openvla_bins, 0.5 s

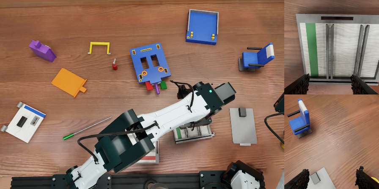R 432 12 681, 39 -32 87, 84 50 -19, 49. L 161 94 839, -1 33 94, 99 -15 6, 43. Camera 899, 0 -33 -95

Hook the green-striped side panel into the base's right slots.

129 128 128 128 129 128 139 126 134 147 128 127 128 121
